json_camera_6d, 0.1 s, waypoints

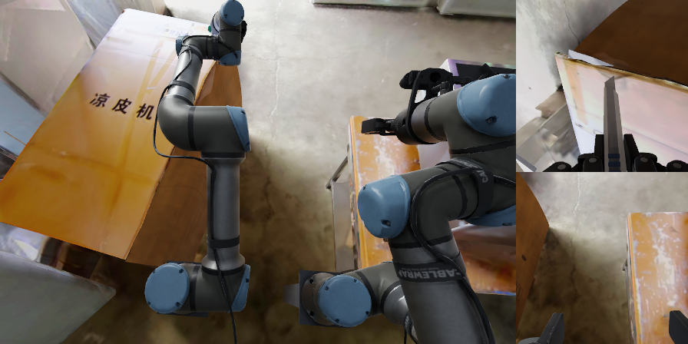R 307 -97 630, 3 -6 100, 100 7 -3, 88. L -185 -594 1125, -33 -24 91, -28 95 15, 20. Camera 1052, 2 -41 -91
{"right": {"position": [0.307, -0.097, 0.630], "rotation": [0.068, -0.996, -0.064, 0.997, 0.070, -0.030], "gripper": 0.088}, "left": {"position": [-0.185, -0.594, 1.125], "rotation": [0.901, 0.209, 0.379, -0.283, 0.947, 0.150], "gripper": 0.020}}

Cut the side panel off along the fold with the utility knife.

{"right": {"position": [0.307, -0.097, 0.630], "rotation": [0.068, -0.996, -0.064, 0.997, 0.070, -0.030], "gripper": 0.088}, "left": {"position": [-0.183, -0.596, 1.144], "rotation": [0.901, 0.201, 0.384, -0.275, 0.950, 0.149], "gripper": 0.000}}
